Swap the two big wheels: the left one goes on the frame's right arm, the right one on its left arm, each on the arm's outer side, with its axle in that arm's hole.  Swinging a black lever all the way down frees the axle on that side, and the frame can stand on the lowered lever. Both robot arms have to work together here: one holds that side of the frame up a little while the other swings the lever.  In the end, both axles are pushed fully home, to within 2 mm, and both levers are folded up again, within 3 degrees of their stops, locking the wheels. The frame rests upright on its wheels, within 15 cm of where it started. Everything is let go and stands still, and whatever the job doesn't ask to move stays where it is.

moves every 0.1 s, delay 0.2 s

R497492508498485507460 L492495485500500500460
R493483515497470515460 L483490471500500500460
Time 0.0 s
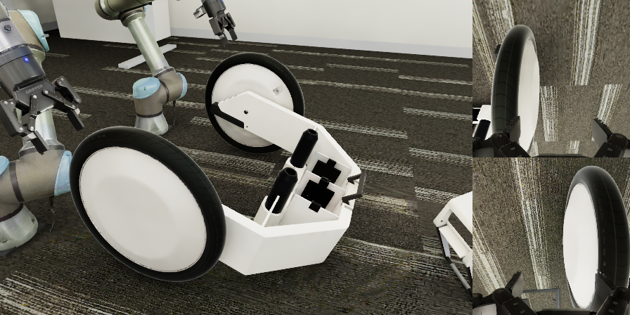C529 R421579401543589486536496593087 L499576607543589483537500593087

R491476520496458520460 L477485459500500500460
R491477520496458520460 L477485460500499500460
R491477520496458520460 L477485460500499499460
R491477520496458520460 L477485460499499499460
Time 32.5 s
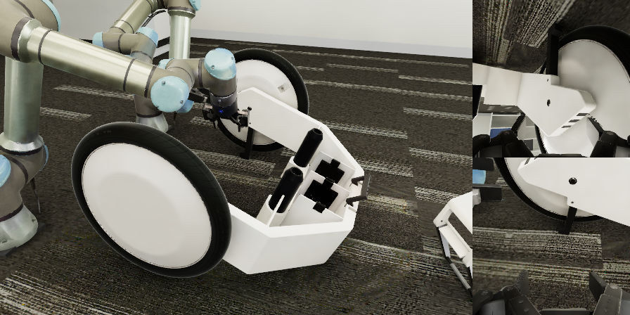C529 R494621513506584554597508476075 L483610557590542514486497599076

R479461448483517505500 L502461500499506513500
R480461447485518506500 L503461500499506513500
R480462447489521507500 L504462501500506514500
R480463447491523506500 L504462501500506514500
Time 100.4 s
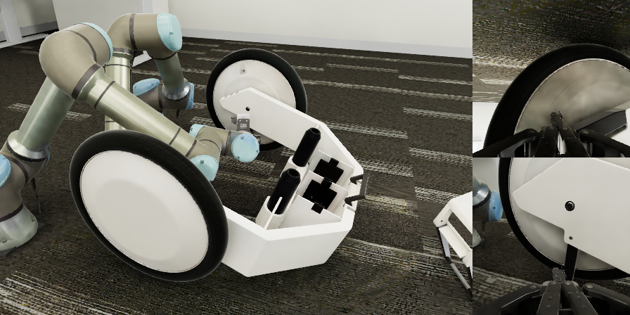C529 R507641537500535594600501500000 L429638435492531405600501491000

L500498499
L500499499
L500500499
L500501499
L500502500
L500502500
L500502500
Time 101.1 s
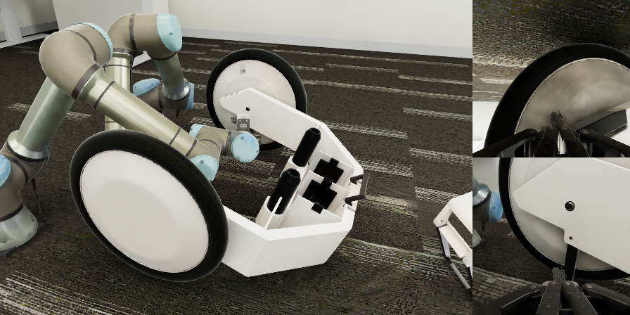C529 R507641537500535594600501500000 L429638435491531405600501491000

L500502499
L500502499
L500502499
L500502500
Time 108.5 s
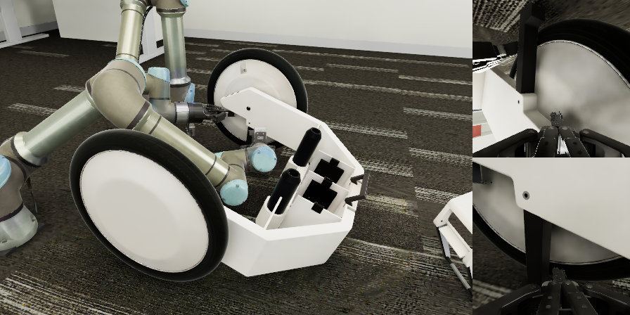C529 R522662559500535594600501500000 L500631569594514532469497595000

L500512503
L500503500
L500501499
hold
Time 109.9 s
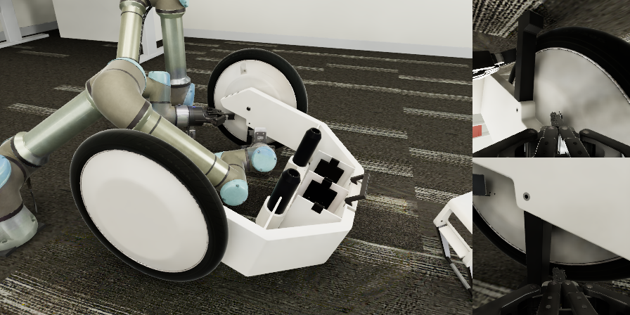C529 R522662559500535594600501500000 L500635570594514531469497595000

L500495499
L500495498
L500495499
L500496498
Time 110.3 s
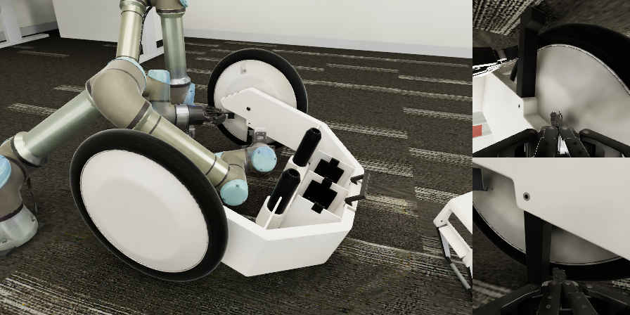C529 R522662559500535594600501500000 L500633569594514531469497595000

L501496499
R500499500 L501495498
R500498500 L501495499
R501497500 L500496499
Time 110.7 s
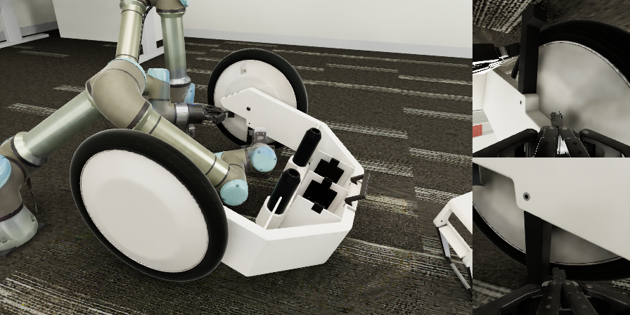C529 R522662559500535594600501500000 L500632568594514531469497595000

R501496500 L500497499
R500497500 L500497499
R499498500 L500496499
L500496499
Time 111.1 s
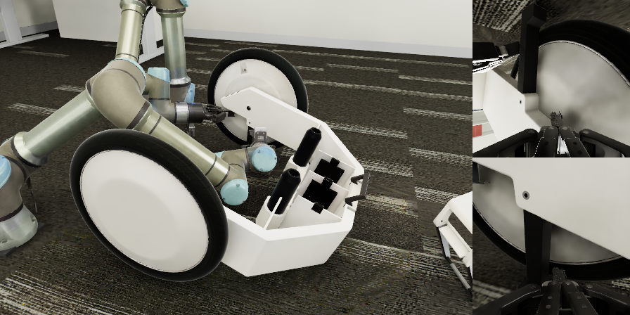C529 R522662559500535594600501500000 L500631568594514531469497595000

R499498501 L500496498
R498499501 L501496498
R498500501 L501495498
R495499502 L501495498
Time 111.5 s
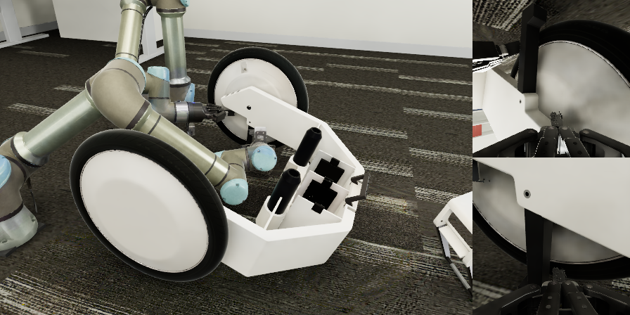C529 R522662559500535594600501500000 L500630568594514531469497595000

R492498504 L500495498
R487496506 L500496498
R486495507 L500497498
R488495506 L501498499
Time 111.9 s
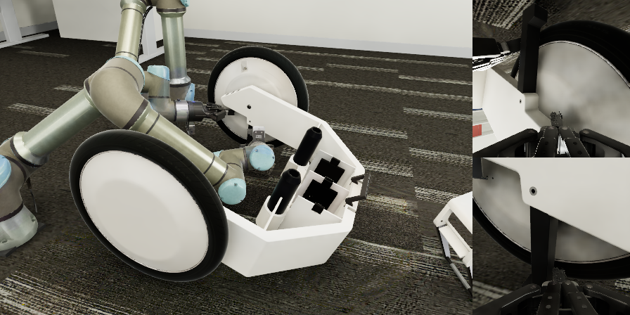C529 R520661559500535594600501500000 L500629568594514531469497595000

R488496506
R486496507
R483496508
R486496507
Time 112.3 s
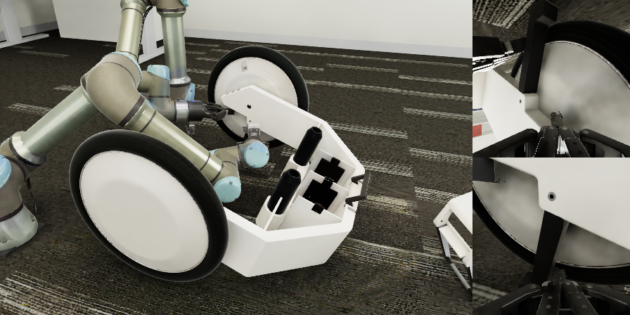C529 R516660561500535594600501499000 L500629568594514531469497595000

R487496507
R486496507
R484496508
R484496508
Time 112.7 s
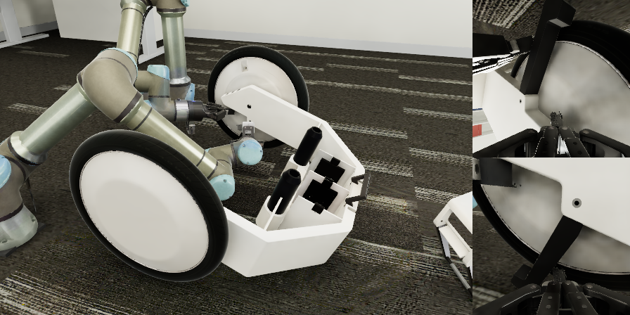C529 R511659563500535594600501499000 L500629568594514531469497595000

R486497507
R486495507 L500500499
R486493507 L500501499
R485491507 L500502500
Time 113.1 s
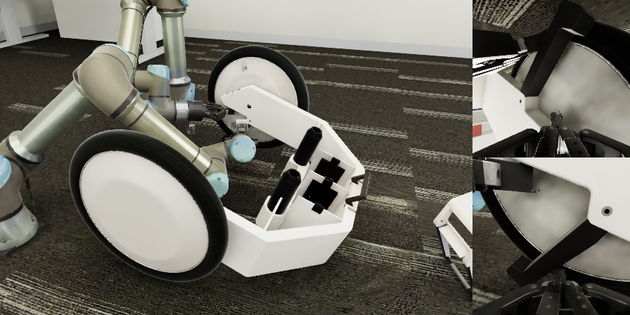C529 R506657565500535594600501499000 L500629568594514531469497595000

R485492507 L500503500
R488494506 L500503500
R492500502 L500504501
R496505497 L500505501
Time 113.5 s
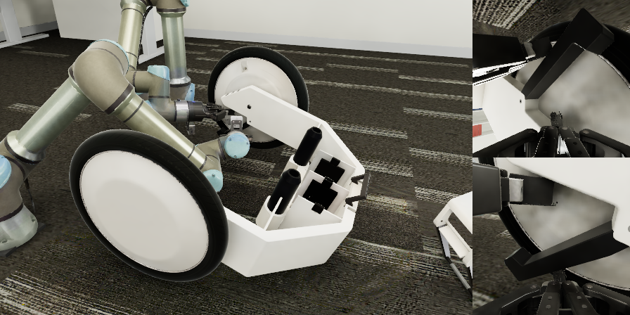C529 R501655567500535594600501499000 L500629568594514531469497595000

R498505497 L500504501
R499505495 L499504501
R499506494 L499504501
R499507494 L499504501
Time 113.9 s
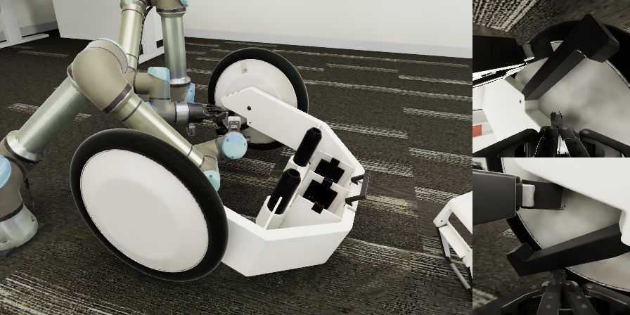C529 R500656567500535594600500500000 L500631569594514531469497595000

R499506495 L500504501
R498506495 L500504501
R498507494 L500505501
R499506495 L500504501
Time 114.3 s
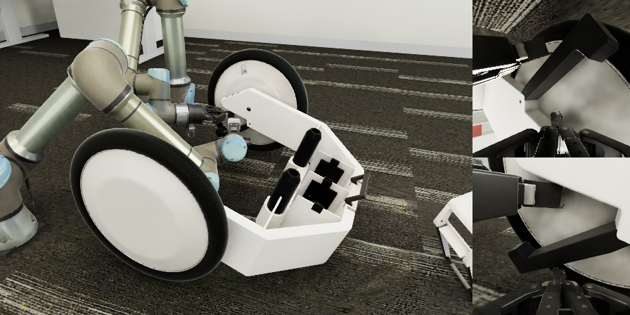C529 R499657565500535594600500500000 L500632569594514531469497595000

R499505495 L500504501
R499506495 L500503500
R499506496 L500503500
R499504498
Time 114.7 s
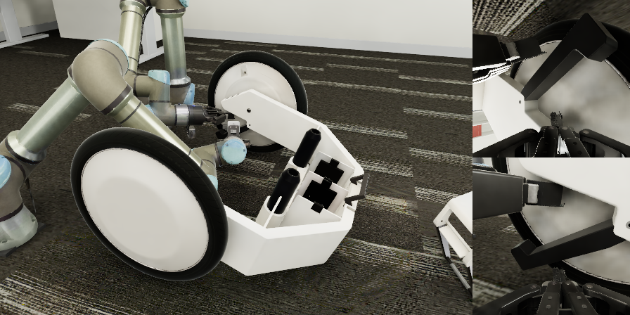C529 R499659563500535594600500500000 L500634569594514531469497595000

R499504498 L500502500
R499504497 L500502500
R499504497 L500502499
R499504497 L500502499
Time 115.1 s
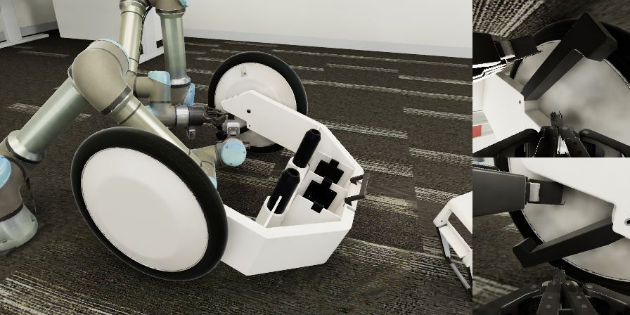C529 R499659562500535594600500500000 L500635570594514531469497595000

R499504497
R499504497 L500502499
R499504498
R499504498 L500502499
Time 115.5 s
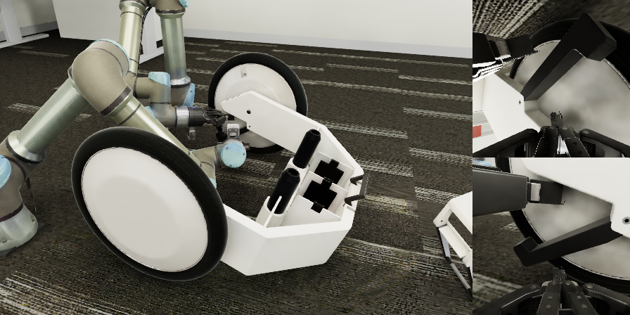C529 R499660561500535594600500500000 L500635570594514531469497595000

R499504498 L500502501
R499504497 L500503501
R499504497 L500503501
R499504497 L500503501
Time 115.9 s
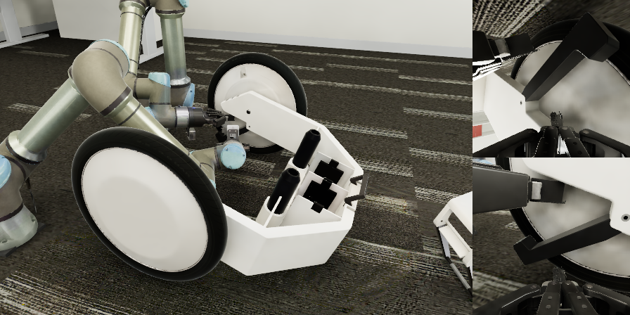C529 R499661561500535594600500500000 L500636569594514531469497595000

R499504498 L500503501
R499503498 L500503501
R499503499 L499502501
R499503499 L499501502
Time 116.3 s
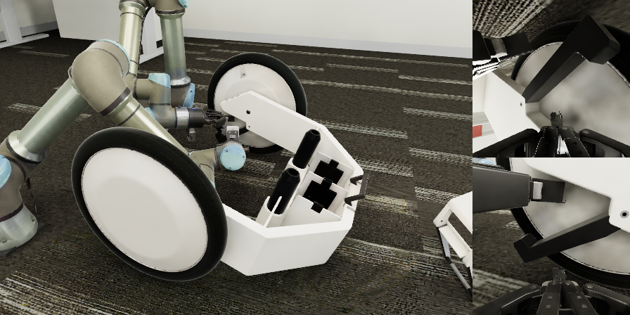C529 R498661560500535594600500500000 L500636569594514531469497595000

L500501502
L500501502
hold
hold
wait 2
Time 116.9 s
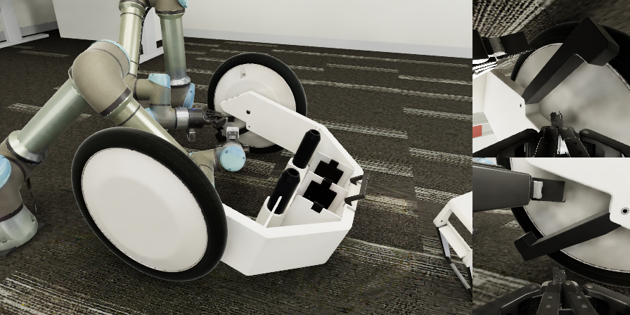C529 R498662559500535594600501500000 L500637569594514531469497595000

hold
R508483483494500500500
R516466465489500500500
R520450451484501499500 L488505486500498500500
R517451450483502500500 L476510472499497501500
R503451450481505501500 L483527471495488506500
R492452449480508502500 L501539484491480511500
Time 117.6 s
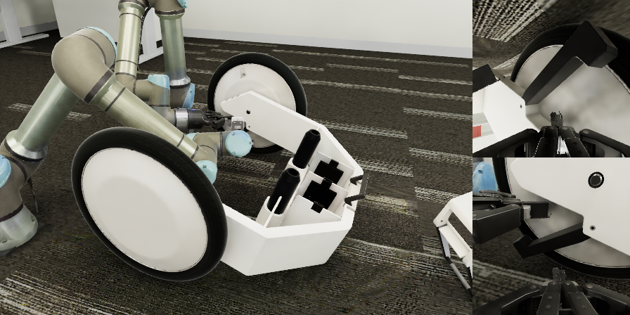C529 R503651547500547588600501499000 L497638567594514532468497595000

R480453450480510503500 L516548493489473514500
R477455450480511504500 L517547495489473514500
R474455451480512504500 L518547497489474514500
R474455450479513504500 L518547499489474514500
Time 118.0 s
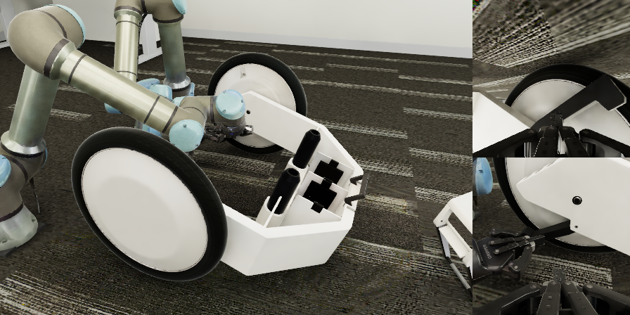C529 R500635529506568573599503489000 L497651561580530552446501584000

R474455450479513504500 L516530515493483509500
R474455450479512504500 L514513530497492504500
R474454450480512504500 L496492531502499498500
R474453450480512504500 L482484520504500496500
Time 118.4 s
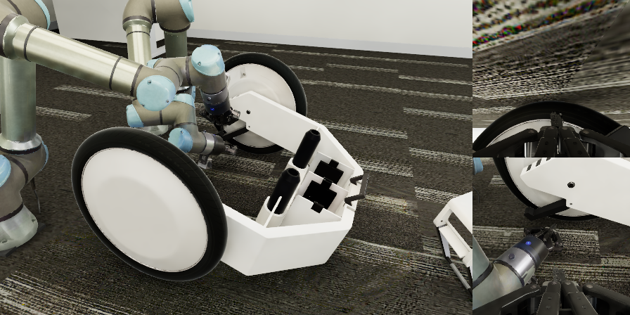C529 R490619511511585552596504472000 L503666563558546567425500566000

R483469468487508502500 L470472512506500494500
R493485487494503500500 L470467513506500494500
L475459511506500494500
L479457509506500495500
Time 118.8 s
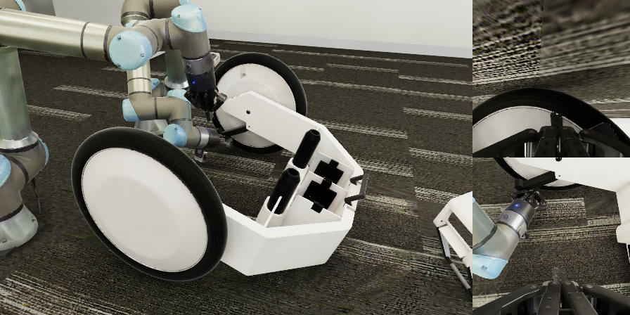C529 R483606496513594531592501460000 L497659571560540569425500566000

L488462506505500496500
L492470503503500497500
L497485501
L499493500
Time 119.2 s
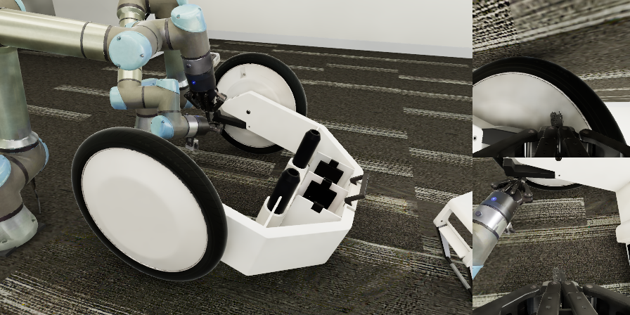C529 R483606496513594531592501460000 L490645574562531572425499566000

hold
hold
hold
L500495499
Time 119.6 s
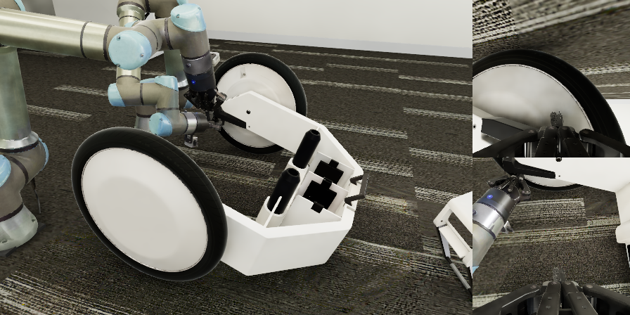C529 R482606496513594531592500460000 L489643575563529572425500566000

L500491498500500499500
L499490498
L499492499501500499500
L500495500
L500496500
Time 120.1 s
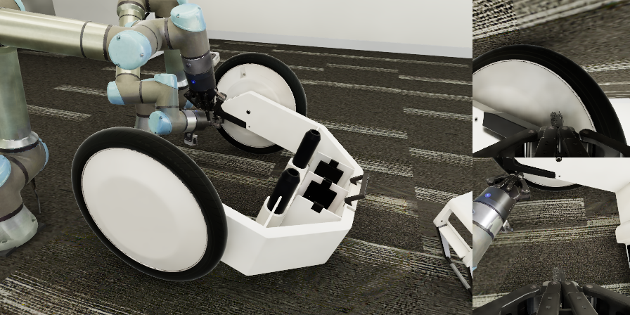C529 R482606496513594531592500460000 L489640574563529572425500566000

L500498500
L500498500
L500499500
L500500500
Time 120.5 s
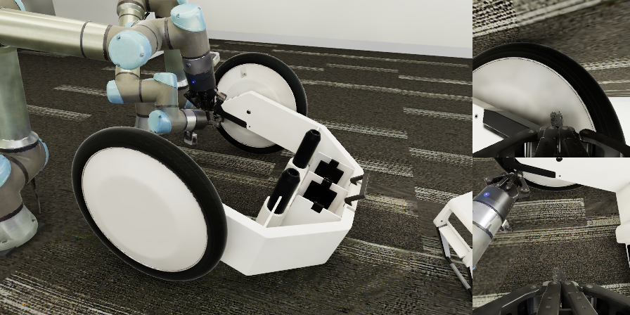C529 R483606496513594531592500460000 L489639574563528572425500566000

L500501499
L500502499
L501503499
L501504500
L500504500
L500503500
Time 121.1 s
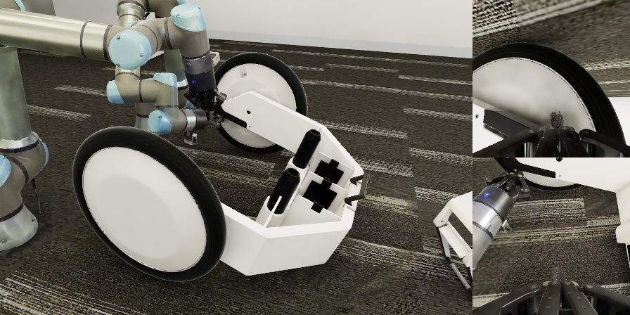C529 R483606496513594531592500460000 L489640574563528572425500566000

L500502500
L500502500
hold
hold
hold
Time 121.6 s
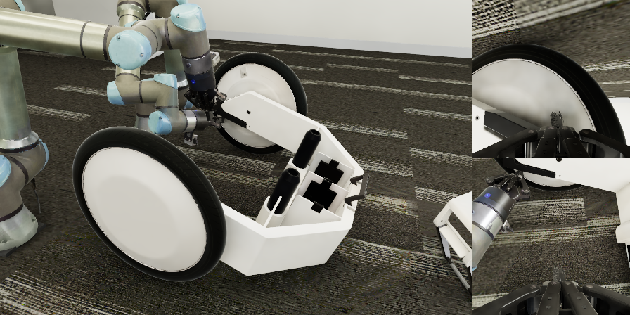C529 R483606496513594531592500460000 L489640574563528572425500566000

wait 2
L493502485
L487504470
L483498456
L485491455
L487481454
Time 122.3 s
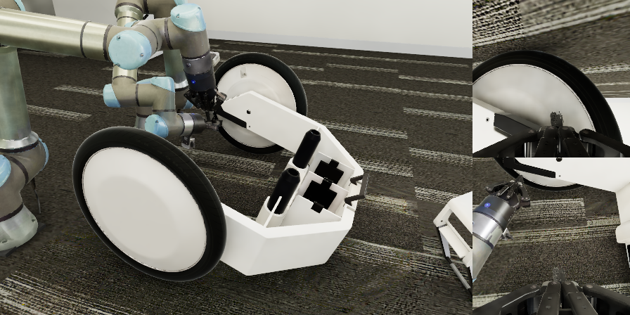C529 R483606496513594531592500460000 L487641568563528572425500566000

L489477455
L494484472
L497493488
hold
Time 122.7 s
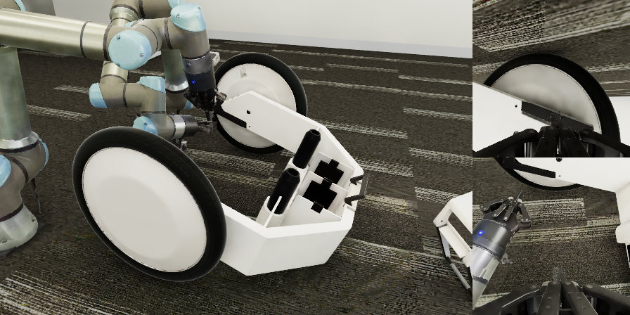C529 R483606496513594531592500460000 L482635552563528572425500566000

hold
hold
R497493493500500500540 L496494490500500500540
R494485486500500500540 L492488481500500500540
R492479480500500500540 L489483474499500500540
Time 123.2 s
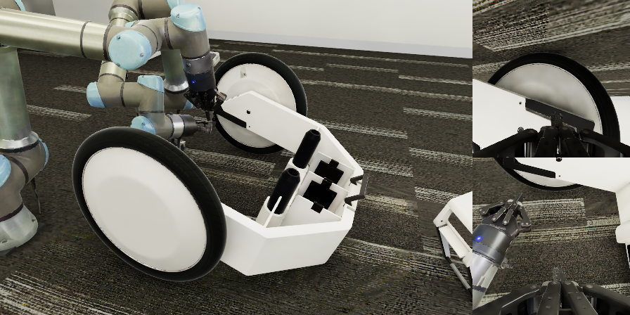C529 R482606496513594531592500461000 L482634550563528572425500566000

R492479480500500500540 L489483475500500500540
R495487487500500500540 L493490484500500500540
R497495494500500500540 L497496492500500500540
R500501500500500501534 L500500500500500500537
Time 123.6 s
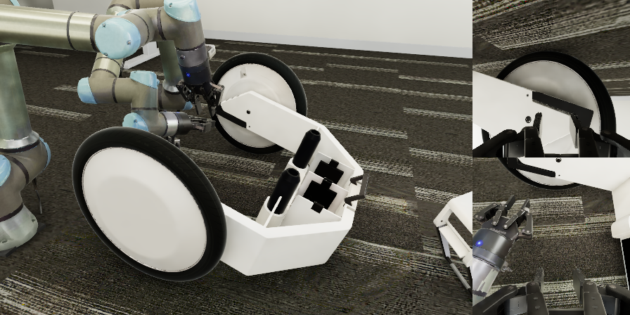C529 R480599490513594531592500461046 L478629542563529572425500566043

R500501500500500501522 L500500500500500500526
R500501500500500501509 L500500500500500500514
R500502500
hold
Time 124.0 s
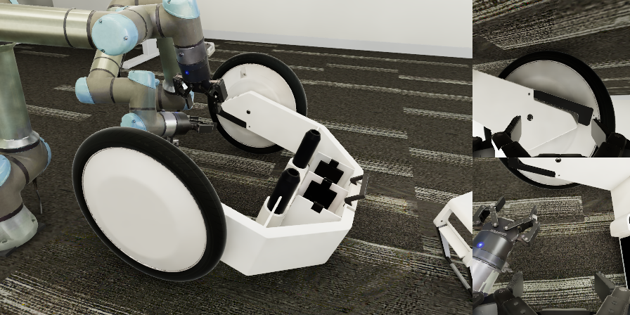C529 R480598489513594531592500461086 L478628541563528572425500566086

hold
hold
hold
hold
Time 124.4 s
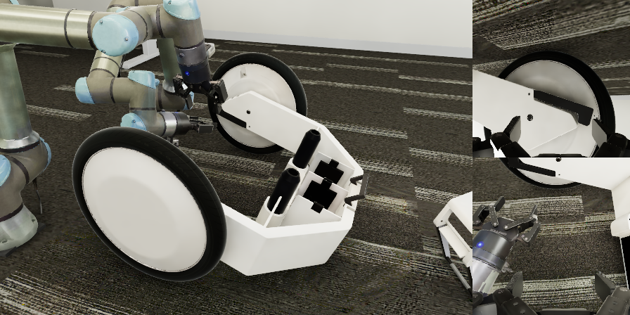C529 R480598489513594531592501461087 L478628541563528572425500566087

hold
hold
hold
hold
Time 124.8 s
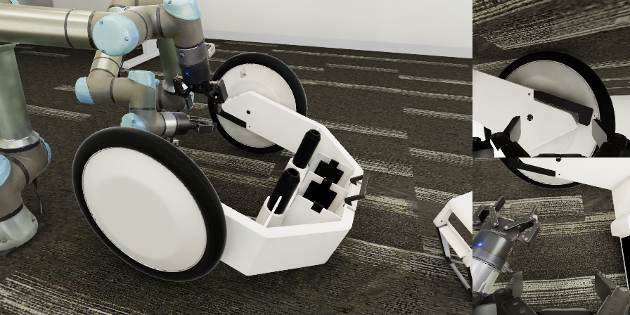C529 R480598489513594531592501461087 L478628541563528572425500566087

hold
hold
hold
hold
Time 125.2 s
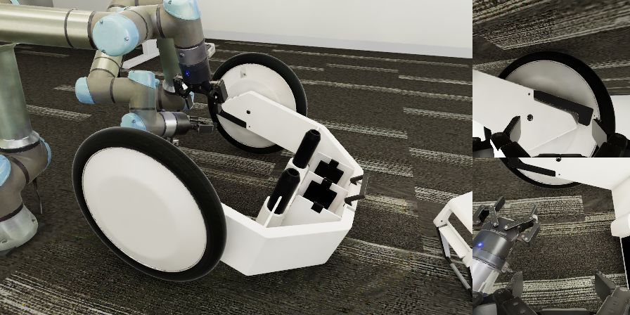C529 R480598489513594531592501461087 L478628541563528572425500566087

hold
hold
hold
hold
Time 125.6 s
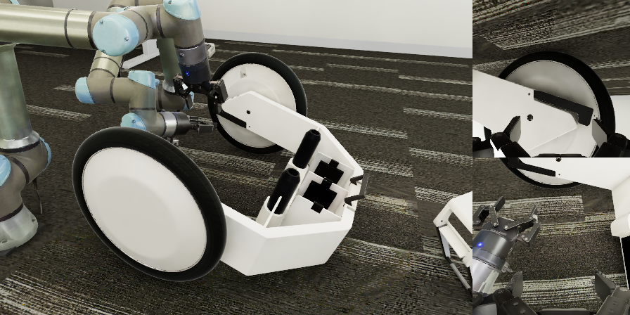C529 R480598489513594531592501461087 L478628541563528572425500566087

done
